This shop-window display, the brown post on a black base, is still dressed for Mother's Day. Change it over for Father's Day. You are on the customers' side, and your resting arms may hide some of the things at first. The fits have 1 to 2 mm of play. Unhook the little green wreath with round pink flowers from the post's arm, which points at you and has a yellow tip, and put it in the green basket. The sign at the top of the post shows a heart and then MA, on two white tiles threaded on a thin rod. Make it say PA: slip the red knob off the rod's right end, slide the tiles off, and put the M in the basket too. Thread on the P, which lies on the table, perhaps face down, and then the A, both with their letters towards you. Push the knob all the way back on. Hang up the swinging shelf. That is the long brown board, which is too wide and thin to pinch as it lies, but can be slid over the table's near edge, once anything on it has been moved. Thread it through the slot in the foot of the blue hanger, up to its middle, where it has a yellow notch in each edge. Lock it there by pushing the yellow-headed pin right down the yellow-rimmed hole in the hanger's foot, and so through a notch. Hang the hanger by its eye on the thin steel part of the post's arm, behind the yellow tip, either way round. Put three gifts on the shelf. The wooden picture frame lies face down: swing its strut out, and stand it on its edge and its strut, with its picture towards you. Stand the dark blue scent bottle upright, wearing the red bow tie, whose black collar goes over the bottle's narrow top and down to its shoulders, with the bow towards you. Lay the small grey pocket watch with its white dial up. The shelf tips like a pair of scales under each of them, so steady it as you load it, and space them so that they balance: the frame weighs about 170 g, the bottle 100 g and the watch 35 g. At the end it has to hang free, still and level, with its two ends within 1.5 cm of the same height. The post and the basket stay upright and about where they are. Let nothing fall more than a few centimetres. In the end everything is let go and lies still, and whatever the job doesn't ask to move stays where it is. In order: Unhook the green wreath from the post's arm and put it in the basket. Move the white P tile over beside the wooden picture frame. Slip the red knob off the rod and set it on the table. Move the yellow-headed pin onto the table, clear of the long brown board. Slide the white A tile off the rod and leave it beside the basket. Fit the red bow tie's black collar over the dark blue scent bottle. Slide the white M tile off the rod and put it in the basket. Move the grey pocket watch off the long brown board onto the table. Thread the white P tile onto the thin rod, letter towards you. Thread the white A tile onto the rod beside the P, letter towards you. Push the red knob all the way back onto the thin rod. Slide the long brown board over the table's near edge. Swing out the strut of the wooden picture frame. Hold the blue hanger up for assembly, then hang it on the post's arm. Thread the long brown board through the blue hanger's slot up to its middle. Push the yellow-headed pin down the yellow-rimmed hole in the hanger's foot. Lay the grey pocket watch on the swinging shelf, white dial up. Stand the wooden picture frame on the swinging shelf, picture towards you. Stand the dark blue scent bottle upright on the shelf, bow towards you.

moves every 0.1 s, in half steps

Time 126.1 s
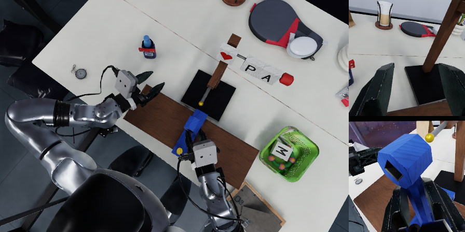C577 R509657281474518595596501527020e536665201 L485661317571518568571479432049e409641282

R485512513e503498510 L374568543484430512506
R492506516501496502490 L368578528483436517508
R494504516 L369576522483438514505
R500502520 L366578519483438517507
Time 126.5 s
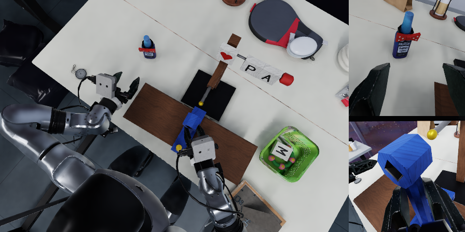C577 R509659284473518595596501527020e537665203 L462673323537531588593480468058e406640279

R505500524 L364582519483438517505
R510498527 L362586517481440518505
R510500527 L360588517480440520500
R503498518 L357590516478438521500e487534482
